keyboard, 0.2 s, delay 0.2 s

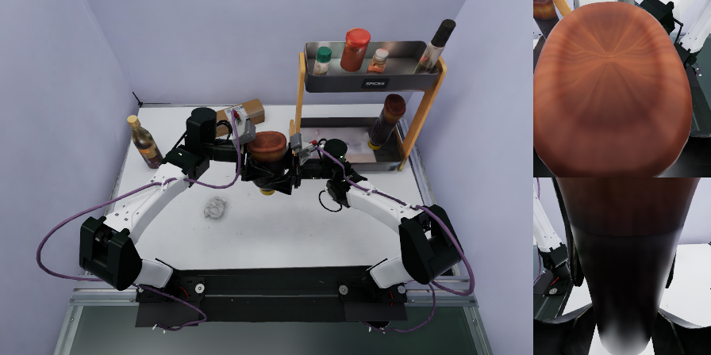R 6 712 427, -100 2 1, 1 3 100, 56. L 13 645 429, 99 11 -1, -1 -2 -100, 60. Camera 949, 0 86 51, 100 0 0

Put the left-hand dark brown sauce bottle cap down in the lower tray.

R> x41 L> x33
